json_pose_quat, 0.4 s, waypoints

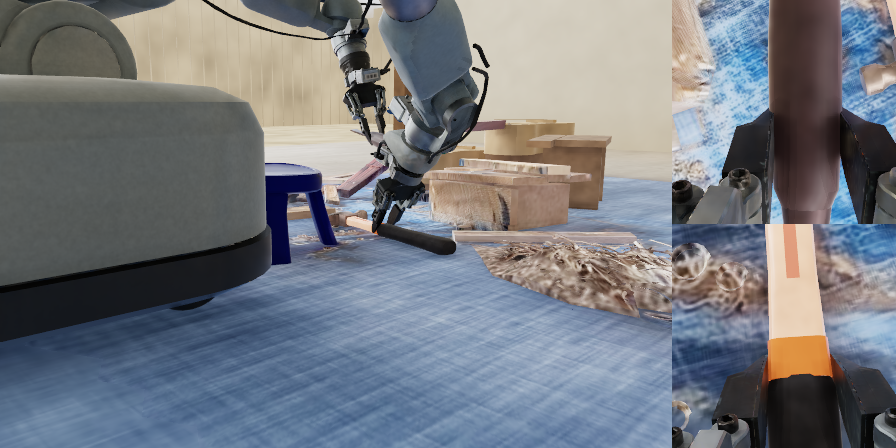R 420 -32 18, 13 57 -82, 98 -21 1, 29. L 543 100 173, -6 -44 -90, -89 43 -15, 26. Camera -425 -827 245, 66 72 -19, 74 -68 0
{"right": {"position": [0.420, -0.032, 0.018], "rotation": [0.189, -0.740, -0.600, -0.238], "gripper": 0.029}, "left": {"position": [0.543, 0.100, 0.173], "rotation": [0.143, 0.504, -0.833, 0.177], "gripper": 0.026}}

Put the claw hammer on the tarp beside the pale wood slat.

{"right": {"position": [0.416, -0.035, 0.013], "rotation": [0.192, -0.741, -0.598, -0.238], "gripper": 0.041}, "left": {"rotation": [0.143, 0.504, -0.833, 0.176], "gripper": 0.000}}
